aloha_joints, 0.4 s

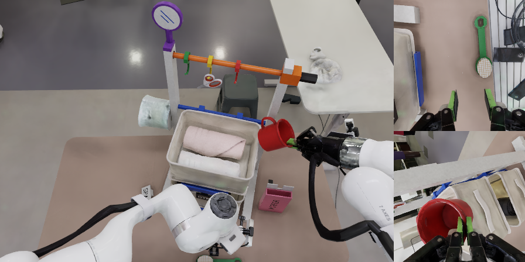R joints 19 -41 -16 -134 33 131 37, 475 -306 436, 54 60 -59, -45 -38 -81, 8. L joints -64 -2 2 -118 2 115 31, 255 -62 166, 0 3 -100, -100 6 0, 45. Camera 3 -10 1233, 55 0 -84, -1 -100 0
[-1.113, -0.029, 0.032, -2.053, 0.040, 2.004, 0.542, 0.52, 0.330, -0.715, -0.273, -2.333, 0.579, 2.289, 0.648, 0.09]

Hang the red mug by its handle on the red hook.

[-1.139, 0.043, 0.005, -2.059, 0.032, 2.090, 0.462, 0.51, 0.398, -0.681, -0.258, -2.302, 0.708, 2.353, 0.702, 0.00]
